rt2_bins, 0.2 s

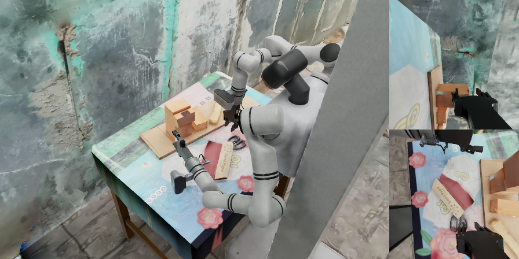R 264 -12 111, 5 6 -100, 99 -15 4, 35. L 344 236 151, 95 -32 0, 0 0 100, 63. Camera -319 825 1040, 50 -53 -69, -72 -69 0

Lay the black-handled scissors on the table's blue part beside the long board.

0 123 124 122 128 130 130 112 128 128 128 128 128 128 0
